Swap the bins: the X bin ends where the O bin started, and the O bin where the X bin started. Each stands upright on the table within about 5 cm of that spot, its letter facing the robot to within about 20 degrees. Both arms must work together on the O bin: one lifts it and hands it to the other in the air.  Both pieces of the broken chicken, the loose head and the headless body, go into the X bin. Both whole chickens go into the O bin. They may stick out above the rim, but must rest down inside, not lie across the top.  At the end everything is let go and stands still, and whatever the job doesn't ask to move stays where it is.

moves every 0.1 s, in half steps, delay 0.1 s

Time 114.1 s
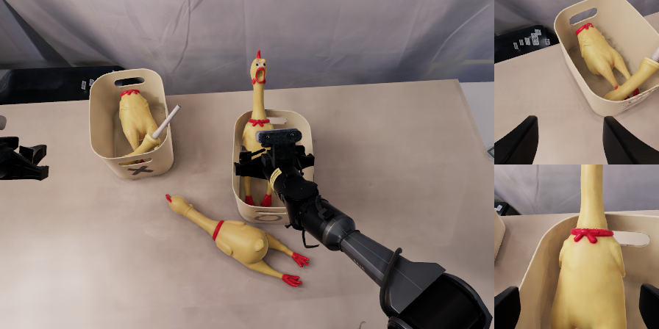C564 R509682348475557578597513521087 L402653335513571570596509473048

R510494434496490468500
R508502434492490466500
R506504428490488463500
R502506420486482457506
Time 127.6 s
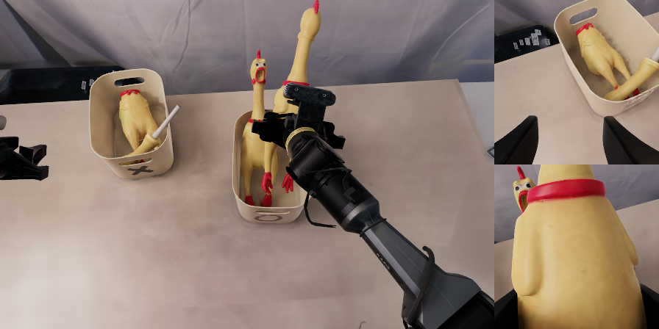C564 R522660350499568573598516487077 L402653335513571570596509473048

R486568505506498502490
R488572505506498502490
R488574503506498502490
R488576503
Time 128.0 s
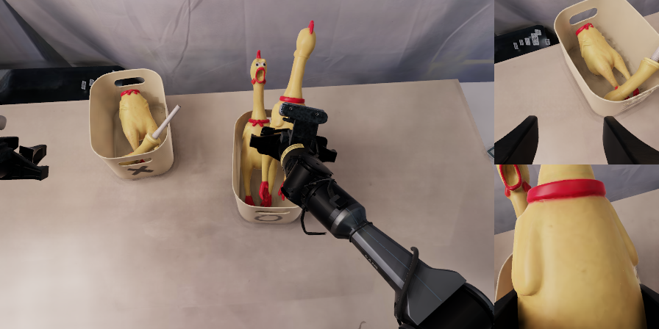C564 R522675351499567575598516487077 L402653335513571570596509473048

R488578501
R490554501
R490542499502498502490
R492536500
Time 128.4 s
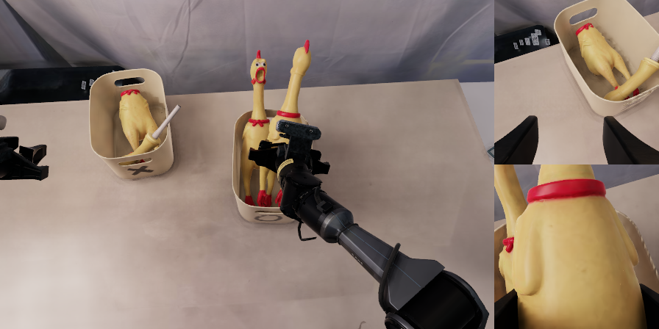C564 R521686351499566575598517487077 L402653335513571570596509473048

R494530500
R496526498
R496514498
R496504498
